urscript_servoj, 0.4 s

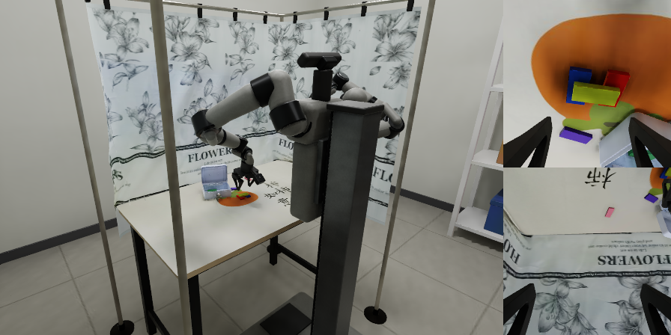R joints 52 80 114 -136 24 -68 -91, 274 -252 349, 55 4 -83, 0 100 5, 89. L joints -58 31 -84 -101 -54 -13 -61, 385 1 52, 22 -1 -98, -1 100 -1, 65. Camera -625 811 618, 72 -61 -34, -65 -76 0
servoj([0.9057, 1.4014, 1.9917, -2.3789, 0.4266, -1.1914, -1.5798]) # right
rq_move(2) # right
servoj([-1.0144, 0.5352, -1.4741, -1.7595, -0.9437, -0.2200, -1.0709]) # left
rq_move(70) # left

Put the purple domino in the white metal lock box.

servoj([-0.8643, 0.3878, -1.2615, -1.6628, -0.7741, 0.3278, -1.3593]) # left
rq_move(144) # left
